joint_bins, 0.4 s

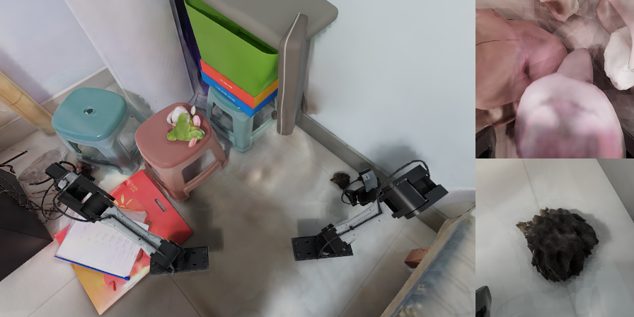R joints -65 117 48 -19 -45 -86, 231 -474 69, 65 28 -71, 38 -93 -2, 98. L joints 52 155 115 -23 -2 -1, 361 735 24, 26 39 -89, 81 -58 -2, 82. Camera -105 41 1089, 45 -3 -89, -9 -100 -2

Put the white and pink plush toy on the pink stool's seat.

128 128 128 128 128 128 254 128 127 125 131 128 129 208
